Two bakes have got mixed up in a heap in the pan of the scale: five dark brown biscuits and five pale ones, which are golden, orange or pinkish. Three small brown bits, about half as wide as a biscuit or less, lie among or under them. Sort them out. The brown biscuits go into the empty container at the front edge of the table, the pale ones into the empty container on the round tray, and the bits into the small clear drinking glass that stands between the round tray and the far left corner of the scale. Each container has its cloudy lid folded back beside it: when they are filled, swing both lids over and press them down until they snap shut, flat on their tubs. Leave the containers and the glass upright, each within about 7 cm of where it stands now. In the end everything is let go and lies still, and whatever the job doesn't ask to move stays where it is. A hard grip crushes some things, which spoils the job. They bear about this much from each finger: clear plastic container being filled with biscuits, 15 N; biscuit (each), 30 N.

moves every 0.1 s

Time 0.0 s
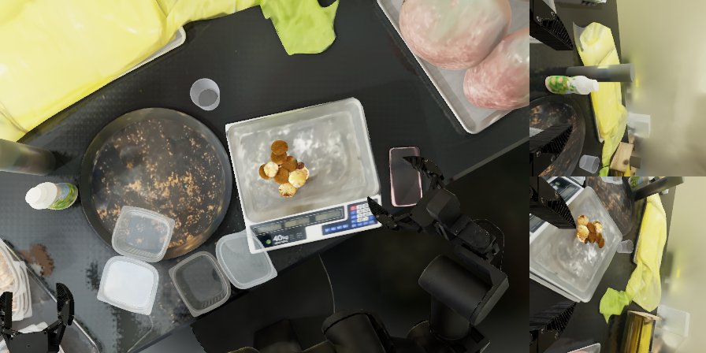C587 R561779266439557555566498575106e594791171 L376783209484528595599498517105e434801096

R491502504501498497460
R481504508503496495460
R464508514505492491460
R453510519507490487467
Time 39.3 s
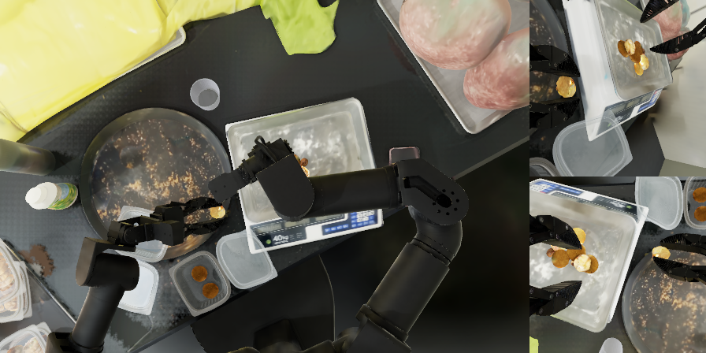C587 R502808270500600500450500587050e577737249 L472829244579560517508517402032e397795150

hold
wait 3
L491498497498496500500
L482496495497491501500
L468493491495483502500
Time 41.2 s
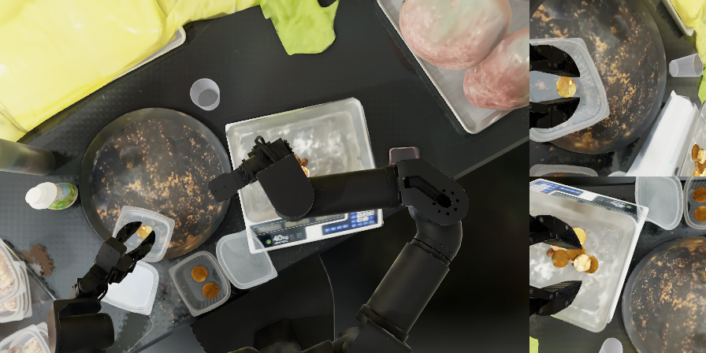C587 R502808270500600500450500587050e577737249 L423841232537577553582500443032e396795119

L505519504
L503510502500500500514
L502504501500500500512
L501501501500500500509
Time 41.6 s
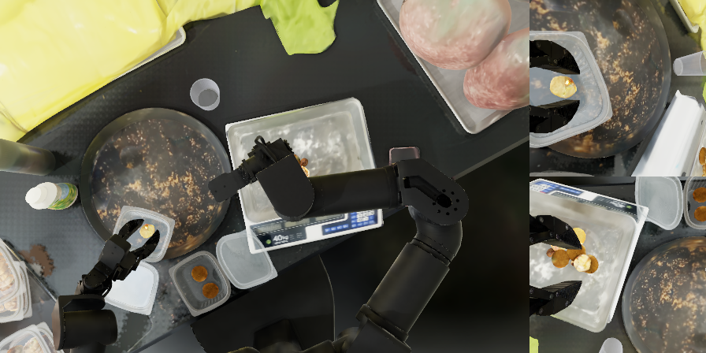C587 R502808270500600500450500587050e577737249 L424844233537577552582500443042e397796120

hold
hold
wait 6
L498491497
L496482494
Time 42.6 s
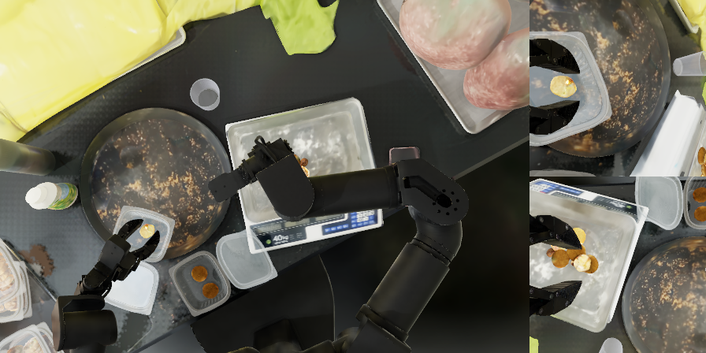C587 R502808270500600500450500587050e577737249 L424842232537577552582500443043e397796120

L493469491
L491462489
L484457487502498500500
L479456485504495499500
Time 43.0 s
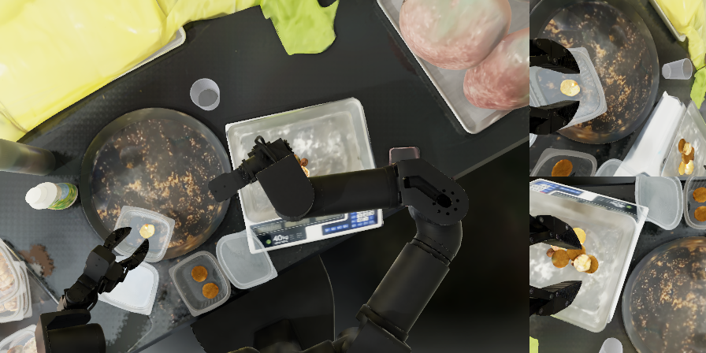C587 R502808270500600500450500587050e577737249 L419827227537576554583500444043e394793116

L471455478506492498500
L465453472507490497500
L461459463507489497500
L460466456508489497500
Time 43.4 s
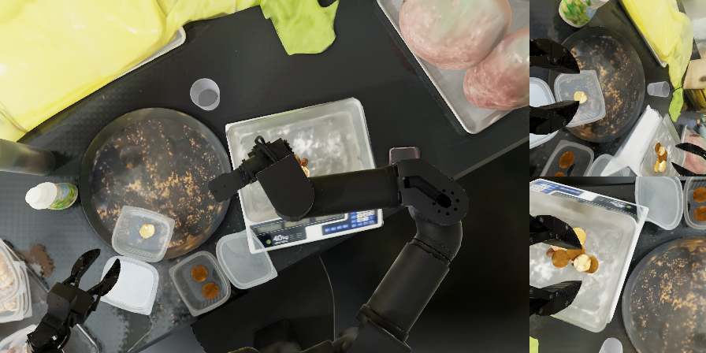C587 R502808270500600500450500587050e577737249 L406809215532568566590501456043e401791102

L462474450507488497500
L462479447506488497500
L468482454505490498500
L471485461504491499500
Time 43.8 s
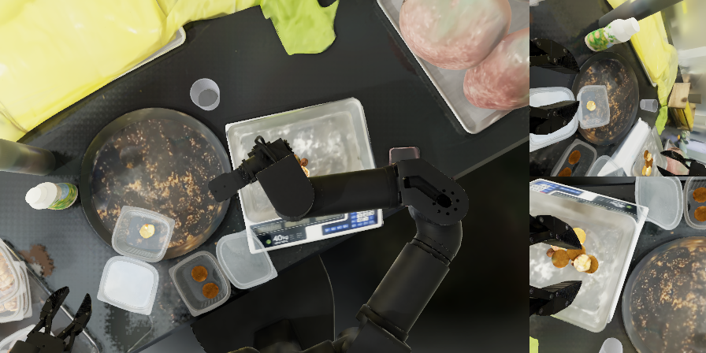C587 R502808270500600500450500587050e577737249 L393800196525560576595500469043e419791087

L480489472503494499500
L485492479502496499500
L493496490
L497499497e502496495
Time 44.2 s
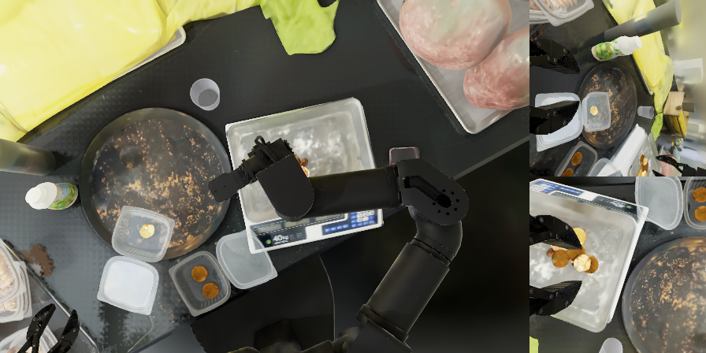C587 R502808270500600500450500587050e577737249 L388798190521558579596500474043e425791084

Le500496495
hold
hold
hold
R501506499500497500494
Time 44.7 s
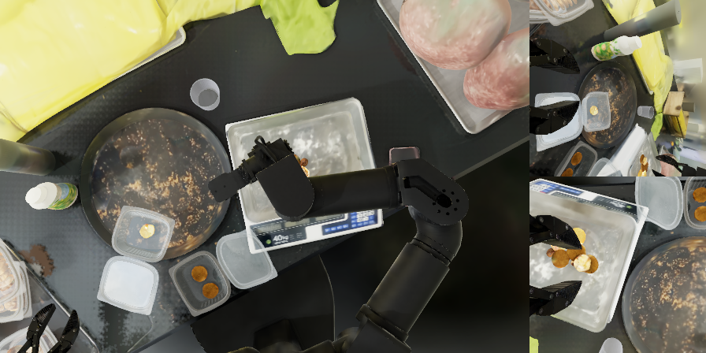C587 R502808270500600500449500586049e577737249 L388798190521558579596500474043e425790083

R501512498499493500494
R503519496498491499495
R504522497498491499500
R503522497499496500500
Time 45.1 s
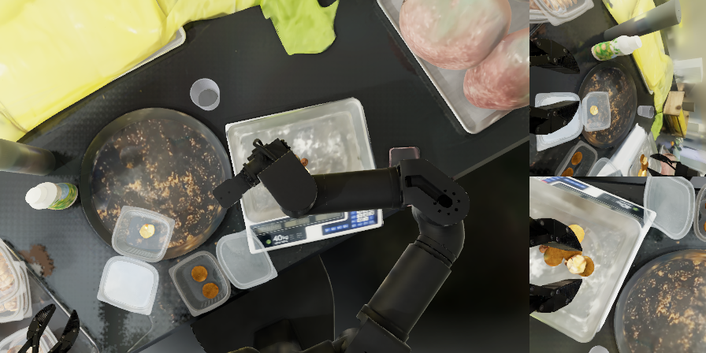C587 R502815269500600499439501580045e579739248 L388798189522558579596500473043e425790083

R502519499
R501515499
R501512499
R500509499
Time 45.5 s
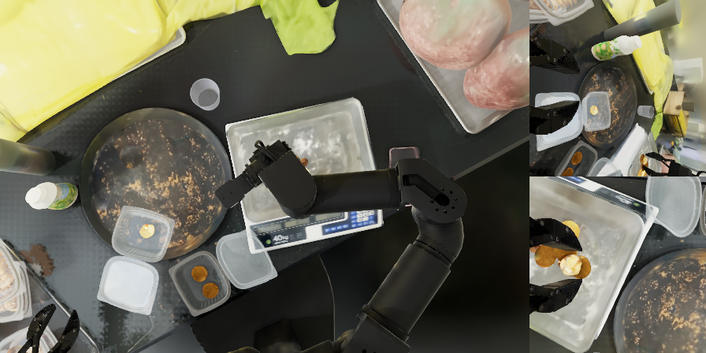C587 R503820269500600499440501580044e579742248 L388798189522558579596500473043e425790083

R500507499
R500504499
hold
R500501500500499500494
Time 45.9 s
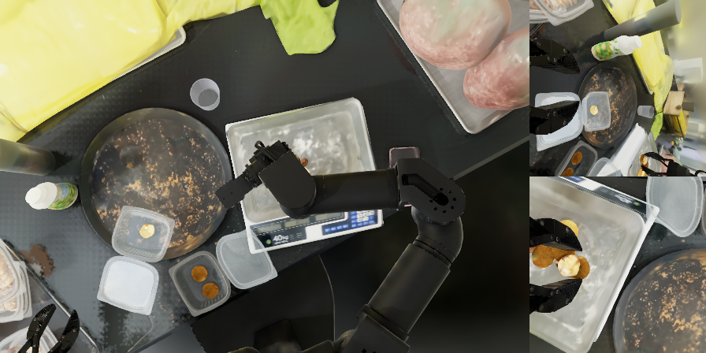C587 R503822268500600498440501580044e579742248 L388798189522558579596500473043e425790083

R500501500500499500494
R500501500500500499488
R500500500500500499488
R500500500499500500488
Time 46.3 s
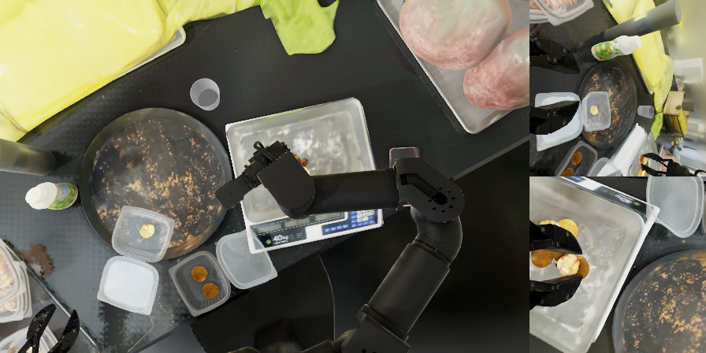C587 R503822268501600498439502579034e579742248 L388798189522558579596500473043e425790083

R500500500500500500489
R500500500500500500494
R500500500500500500494
R500500499500500500494
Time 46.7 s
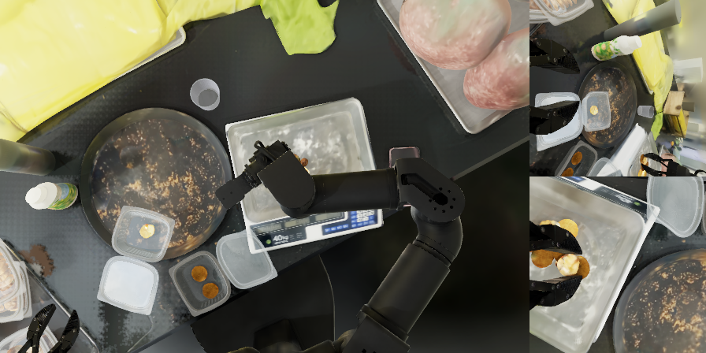C587 R503822268501600498439502580033e579742248 L388798189522558579596500473043e425790083

R500500500500500500504
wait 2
R500493500
R500486500500498500500
R499480501500492501500
R499477502501486501500
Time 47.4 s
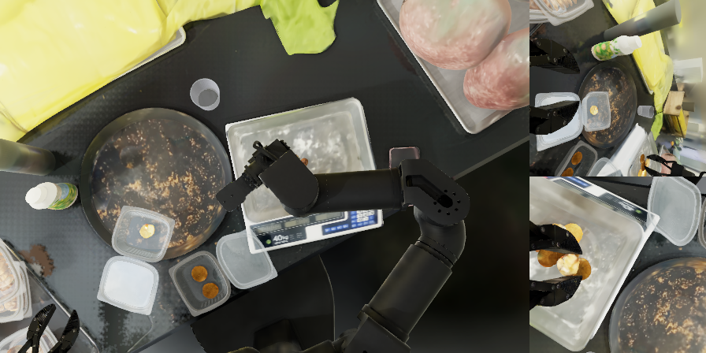C587 R503817268501600498433502574033e580740248 L388798189522558579596500473043e425790083

R498472502502480501500
R496468500501476501500
R488470497501474501500
R481472495502473501500
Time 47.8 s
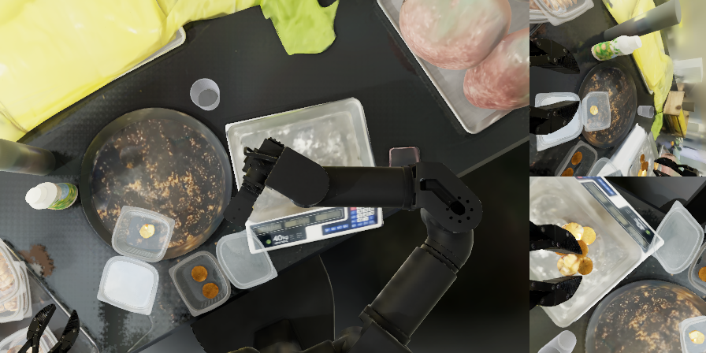C587 R499805266501600499411501545033e582736247 L388798189522558579596500473043e425790083

R479478492502476501500
R480482493501480501500
R486487494500486500500
R489490497501490500500
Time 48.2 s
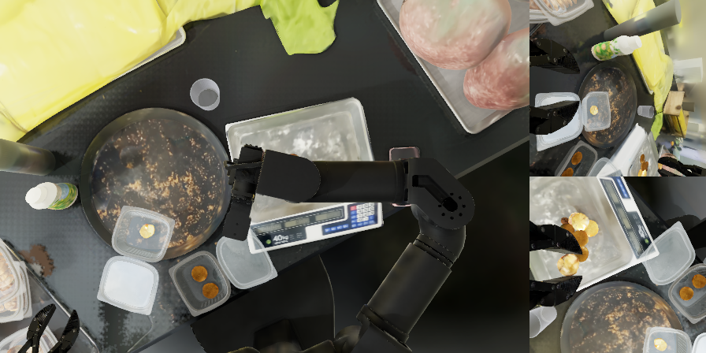C587 R493799263500600500402500520034e578733249 L388798189522558579596500473043e425790083

R495495499501495501500
R498498500
hold
hold
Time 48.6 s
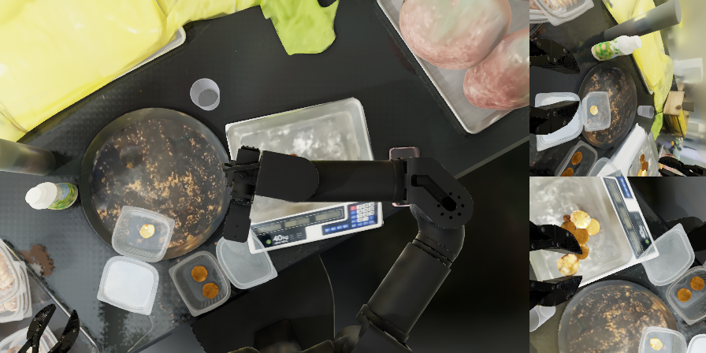C587 R492798263500600500402500518034e576733250 L388798189522558579596500473043e425790083

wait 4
R492501496
R483503491
R469508483501499502500
R461511477501499503500
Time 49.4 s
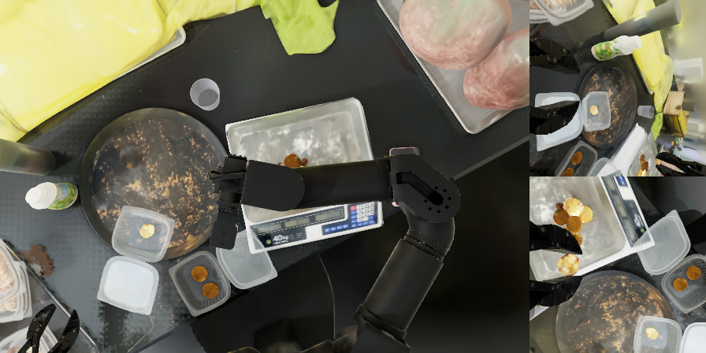C587 R482800258497600502402497518034e569734252 L388798189522558579596500473043e425790083

R452514469501499503500
R444515467501499503500
R441516464501499503500
R442517465501500503500
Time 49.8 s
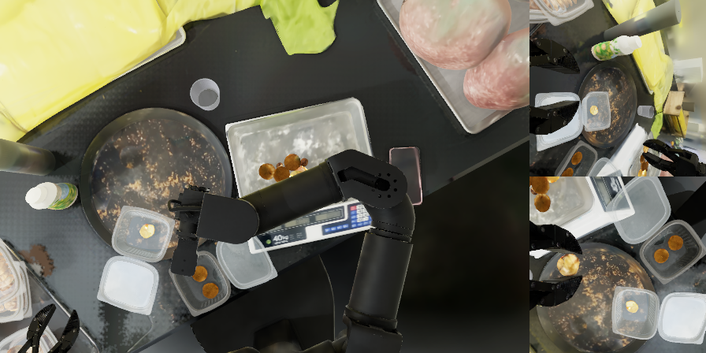C587 R459805246491600504402491518034e548737257 L388798189522558579596500473043e425790083

R443521465501499503500e439522500
R444525466501499503500e440527494
R447533465500500503500
R449538468501500503500
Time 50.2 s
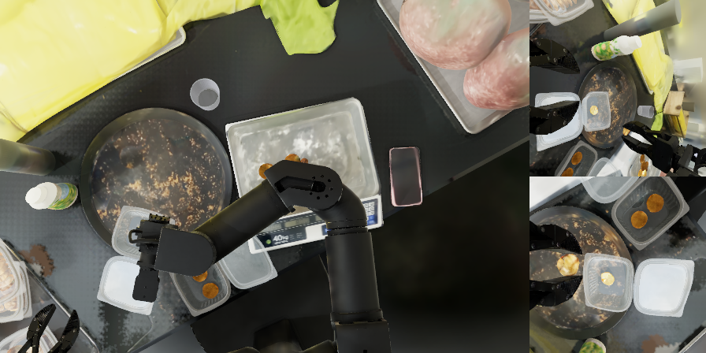C587 R436816233485599506403484517034e525746254 L388798189522558579596500473043e425790083

R456541472501500502500
R461541475501500503500
R473540484e476530482
R483539491e485529484
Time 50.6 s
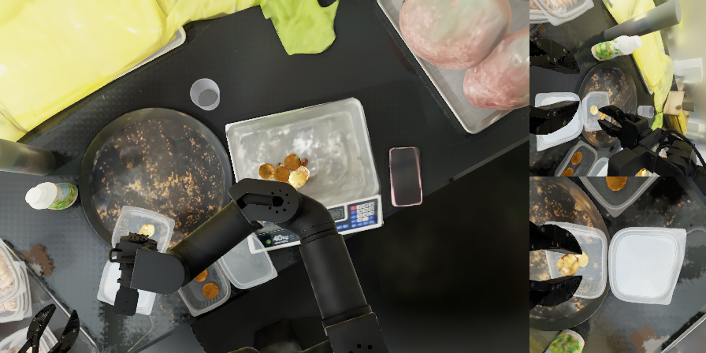C587 R421831225481598508404480517034e511756247 L388798189522558579596500473043e425790083

R492537497
R495533499
R498526501
R498521500
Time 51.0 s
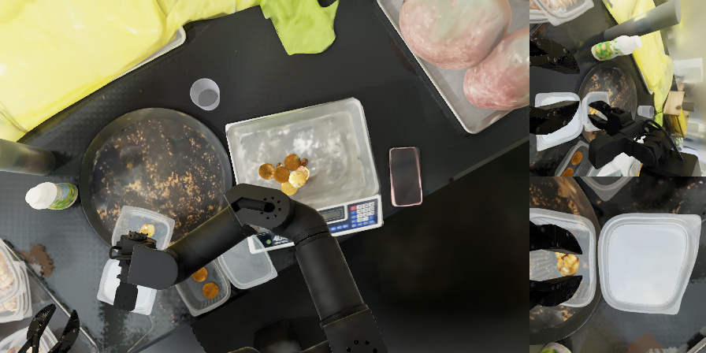C587 R418842225481598508403480517034e509763243 L388798189522558579596500473043e425790083

R499512500500500500514
R501505500500500500511e502507497
R501501500500500500508e502506498
R501502498
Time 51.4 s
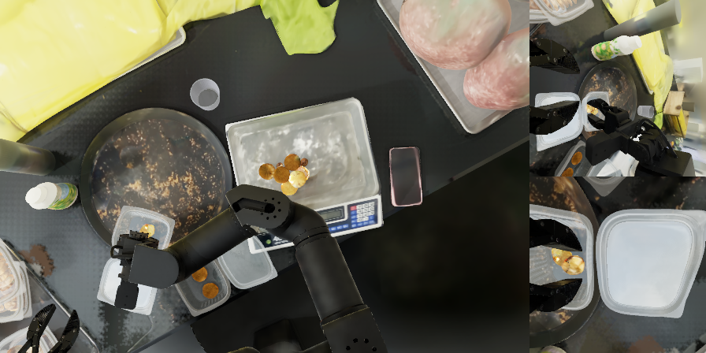C587 R418844225481598508404480517043e509765242 L388798189522558579596500473043e425790083

hold
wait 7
R502490500
R504480499
R507465501
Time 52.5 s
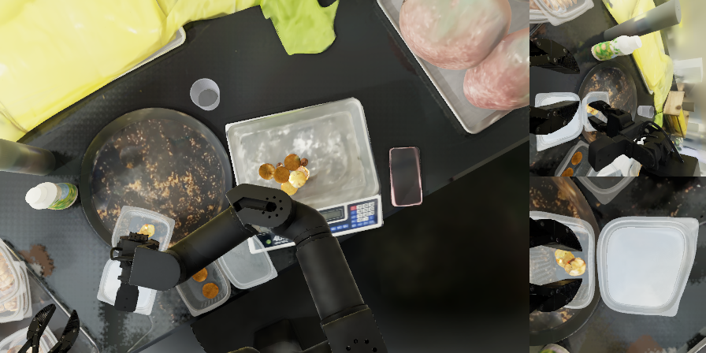C587 R420840224482598507403481517043e511763244 L388798189522558579596500473043e425790083

R510456502
R521455511500493499500
R531458519501486498500e538480522
R542460531502484498500e550479522
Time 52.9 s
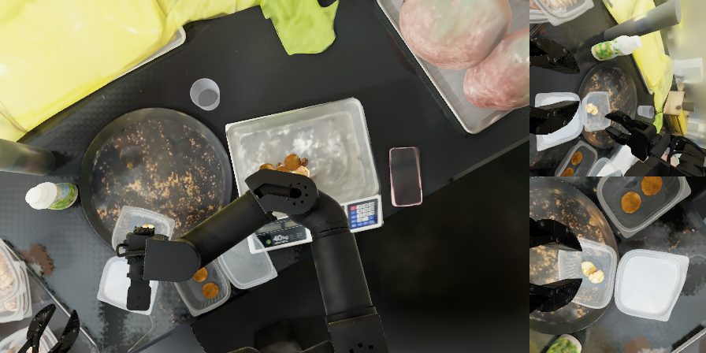C587 R431823228484599505401484503043e521755251 L388798189522558579596500473043e425790083

R546461531500482497500
R551466535501482497509
R553471538502482498509
R557482538501482497507
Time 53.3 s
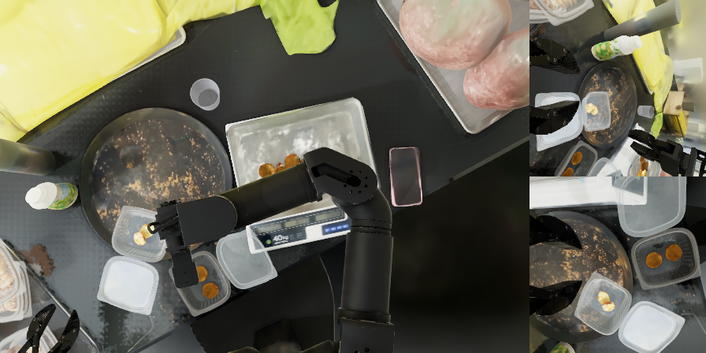C587 R453812241489599501404489475050e544746256 L388798189522558579596500473043e425790083

R558489539501483496500
R559494539501483496500
R559496539501483496500e540497493
R559497539501484496500e534499492
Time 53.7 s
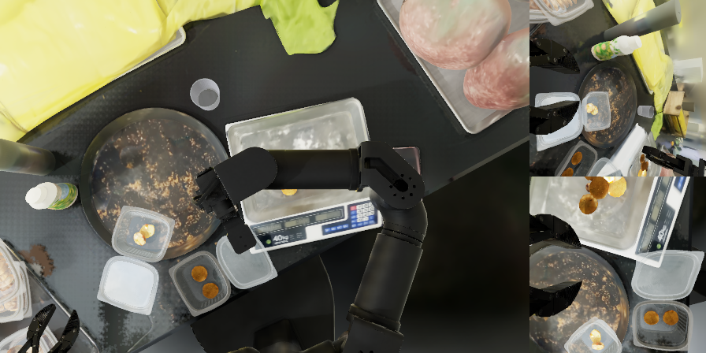C587 R477809256495600501414496449052e561742255 L388798189522558579596500473043e425790083

R557497537500484497500
R550497532500486497500
R543497529500488498500
R531498520500492498500
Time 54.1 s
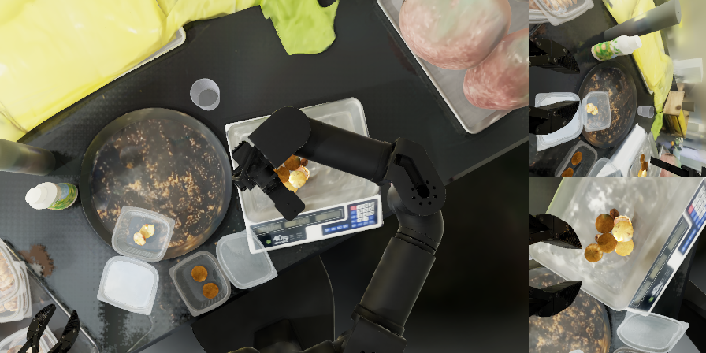C587 R496809268499600500427499432052e568740253 L388798189522558579596500473043e425790083

R521498515500495499500
R510499507
R503499503
hold
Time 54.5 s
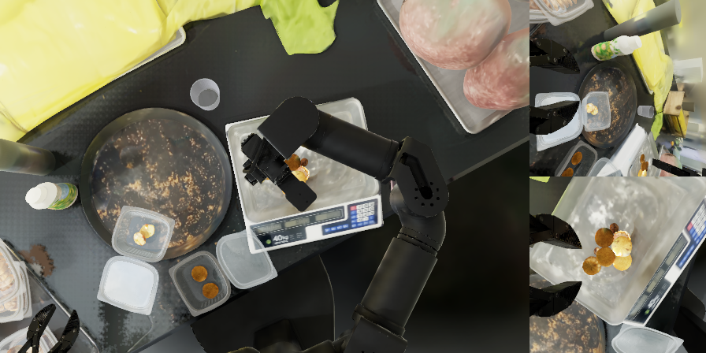C587 R500808271500600500429500429052e569740253 L388798189522558579596500473043e425790083

hold
R499508500
R499516500
R499524499498500499500
R498528499
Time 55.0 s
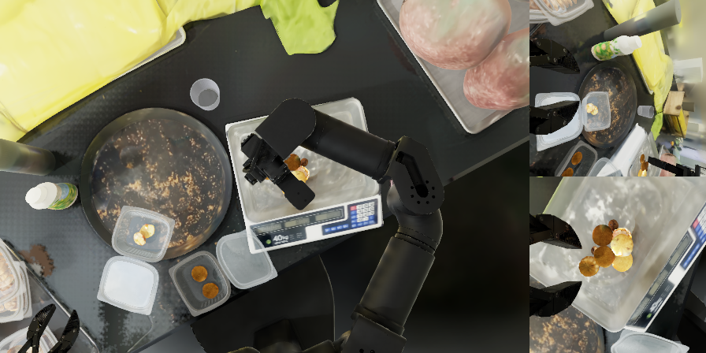C587 R500815272500600500429500429052e568743253 L388798189522558579596500473043e425790083

R498526498
R499520497
R499514499
R499511499
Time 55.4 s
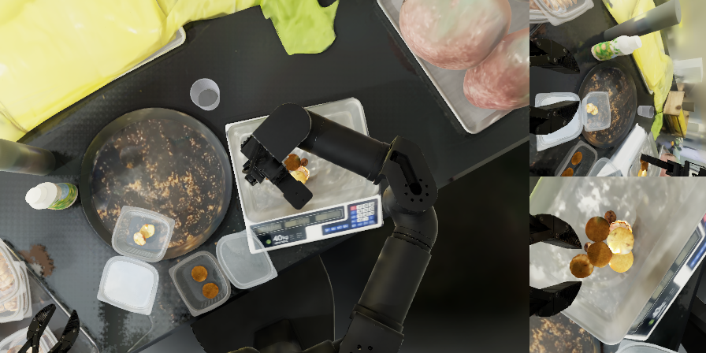C587 R500823271501600499429500429052e567747253 L388798189522558579596500473043e425790083

R499507499
R499505499
R499502500
hold
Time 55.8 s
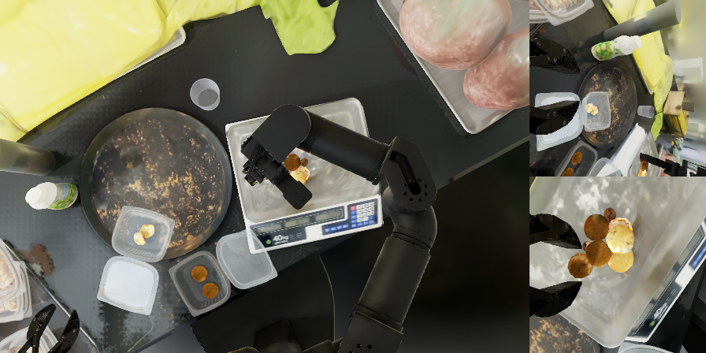C587 R500825271500600499429499429052e567748253 L388798189522558579596500473043e425790083

R500502499499501500494
R500502499499501500494
R500502499500500500488
R500502498500500500488
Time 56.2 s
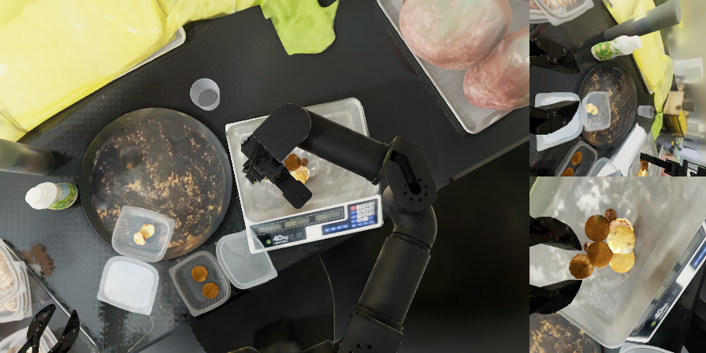C587 R500824272500600499429500430045e567748253 L388798189522558579596500473043e425790083

R500502497499500500488
R500502497499500500488
R500503497499500500488
R500503497499500500489
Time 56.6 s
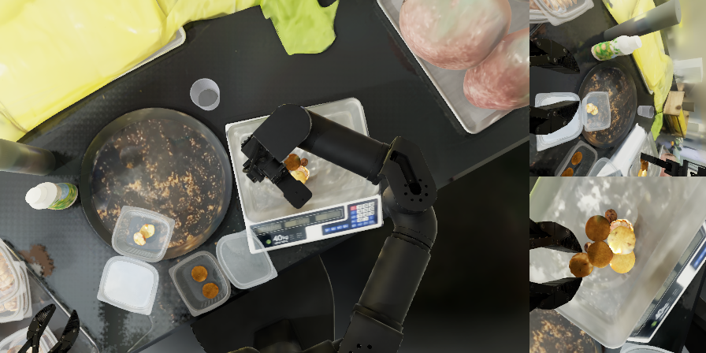C587 R500824272500600499429500430039e567748252 L388798189522558579596500473043e425790083

R500503497499500500494
R500503497499500499494
R500503497499500499494
R500503497499500500504
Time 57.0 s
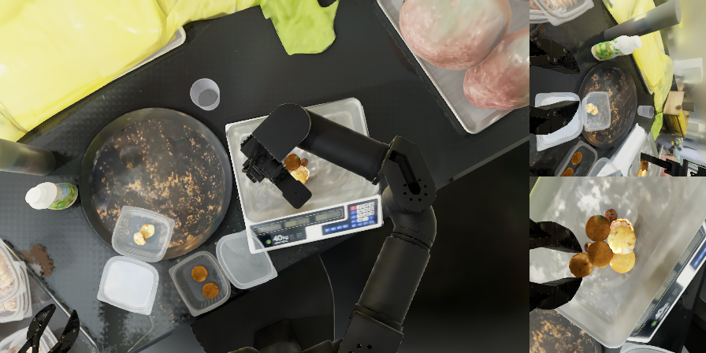C587 R500824272500600499429500430039e567748253 L388798189522558579596500473043e425790083

R500503497
R500503497
R500503497
R500503497
R500503497
R500503497
R500503497
R500503497
R500503497
R500503497
R500503497
R500494497
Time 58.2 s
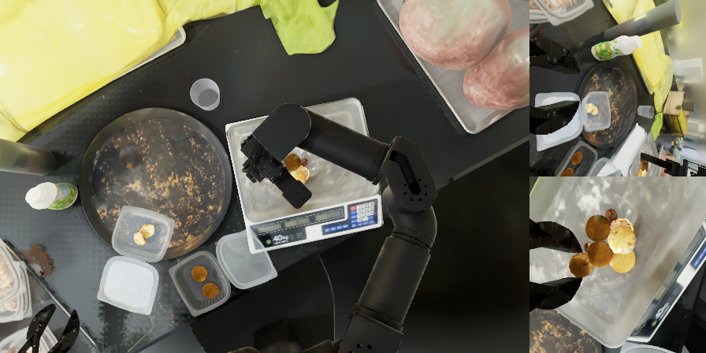C587 R500824271500600498429499430039e567747253 L388798189522558579596500473043e425790083

R500485497
R500470500501502500500
R499459501502504500500
R492461489503504500500
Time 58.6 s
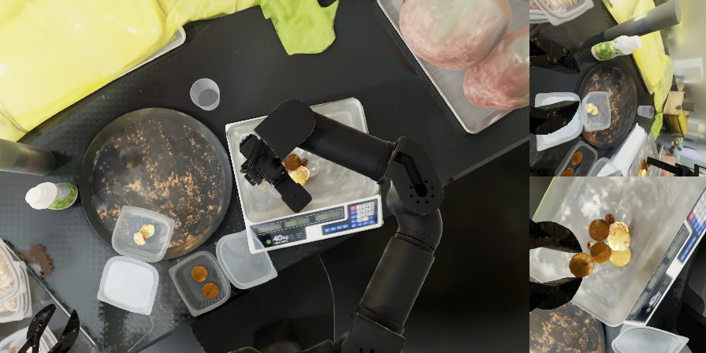C587 R499813269500600498426499433039e569742253 L388798189522558579596500473043e425790083

R485467478503505501500
R485478475502503501500
R489485481
R495492490
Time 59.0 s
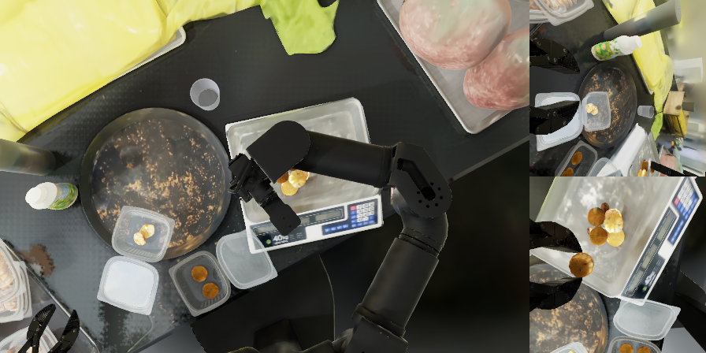C587 R494805260500600500424499435039e570739252 L388798189522558579596500473043e425790083

R499496498
R500498502
R500498502
R500498502
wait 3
R495501491500502500500
R490502483
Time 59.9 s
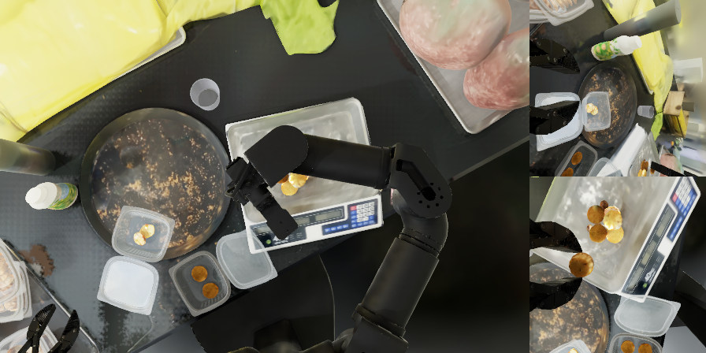C587 R492804258500600500422500437039e569739253 L388798189522558579596500473043e425790083

R483505468500501500500
R477507458500502500500
R471508445499502500500
R468509439499503500500e470503508
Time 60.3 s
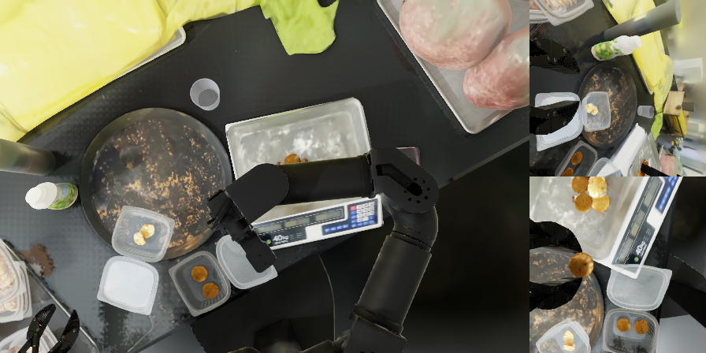C587 R482807241499600500418500442039e563741254 L388798189522558579596500473043e425790083

R466512435500502500500e460505509
R467513436500502500500
R469522438499502500500
R471531441499503499500
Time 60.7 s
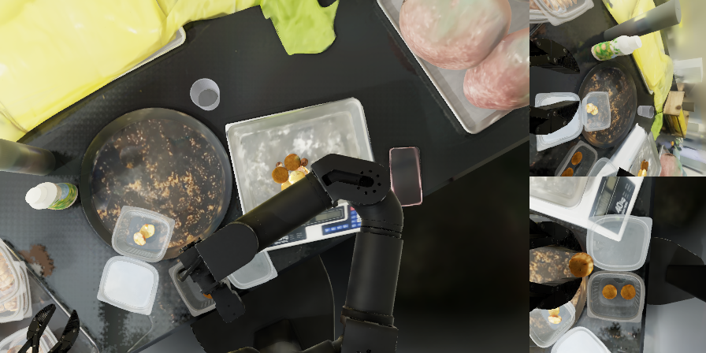C587 R468814217499600501415500447039e545745256 L388798189522558579596500473043e425790083

R475538446499503499500
R478541451499502500500
R487541466e466519490
R493539478e478515492
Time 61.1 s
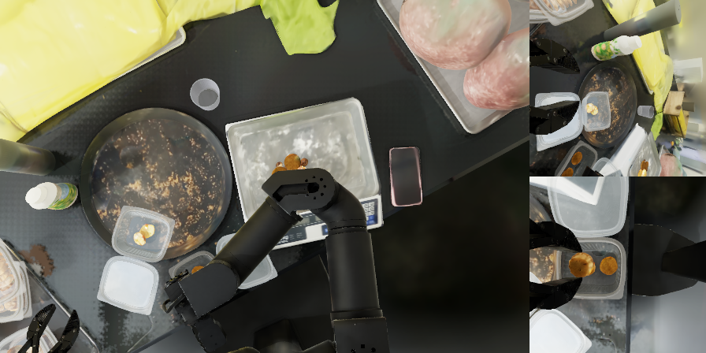C587 R460829201499600500413499450039e528755253 L388798189522558579596500473043e425790083

R498535493
R501533496
R501527498
R501522497
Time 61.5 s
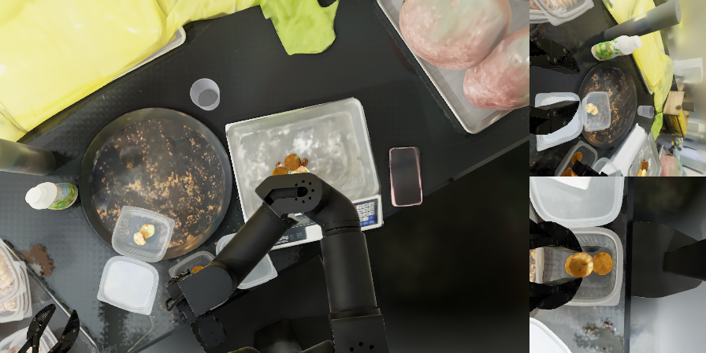C587 R459841200499600501413500450039e526759251 L388798189522558579596500473043e425790083

R501512498499500499514
R501504498499500499510e502507498
R499500499500500500507e502506498
hold
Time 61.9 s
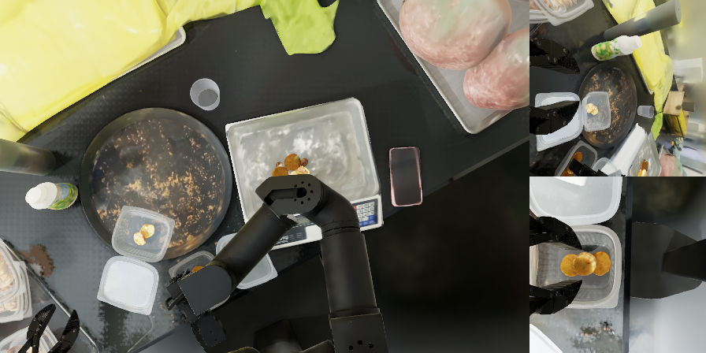C587 R459843200500600500413500450048e526761251 L388798189522558579596500473043e425790083

hold
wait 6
R500491500
R500481500
R501467502
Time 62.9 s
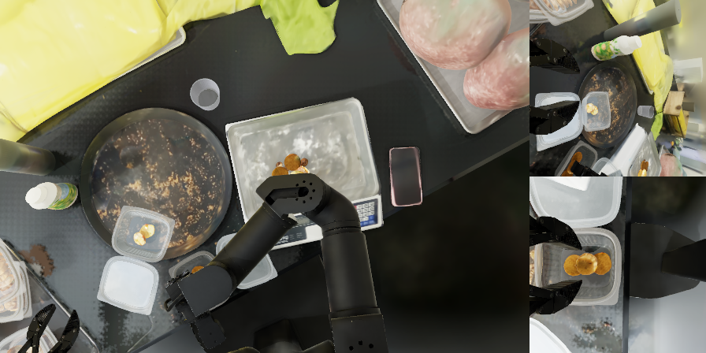C587 R460838199501600500413501450048e527760251 L388798189522558579596500473043e425790083

R502458504
R511459515500508501500
R520465525501516501500
R530468536501522501500
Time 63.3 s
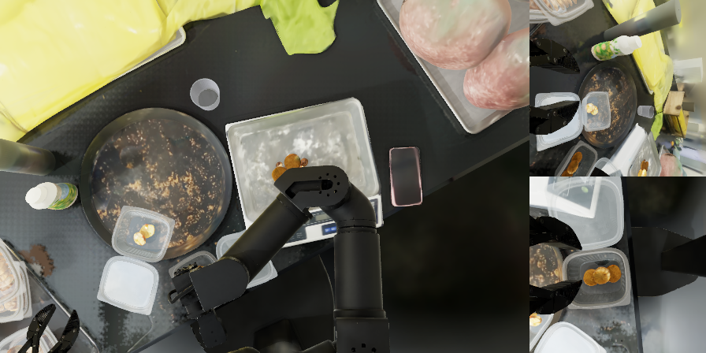C587 R466823207500600500406500465048e537753254 L388798189522558579596500473043e425790083

R535467540500523501500
R540470545500525500500e562473502
R540474547500526501500e563473496
R541481551502526501494
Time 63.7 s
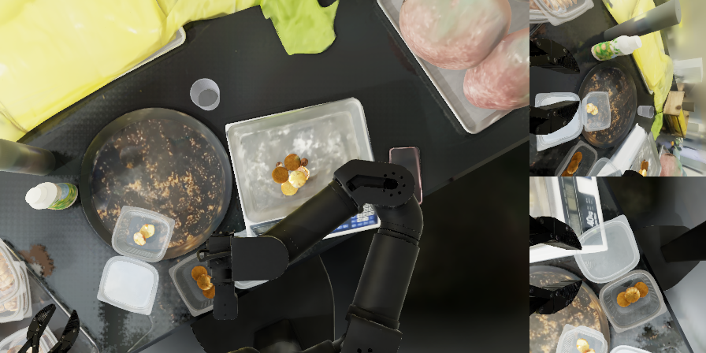C587 R482812226500600500400500501047e561745254 L388798189522558579596500473043e425790083

R543487551501526500494
R544492549500526500488
R544495551501526501488
R545497552500526500489
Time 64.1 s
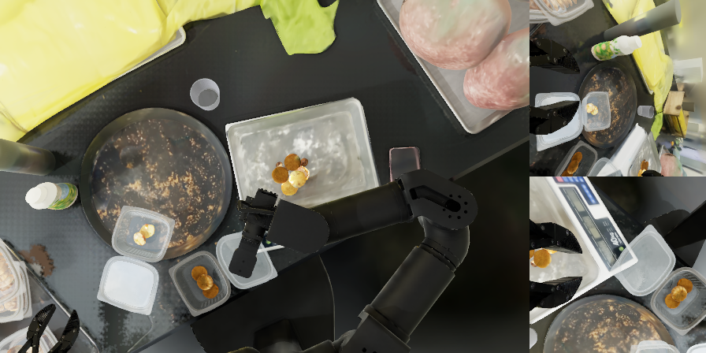C587 R501809246500600500407500537035e584741245 L388798189522558579596500473043e425790083

R545498551500526500494
R544498551501526500500
R544498549500525500500
R537498543500522500500
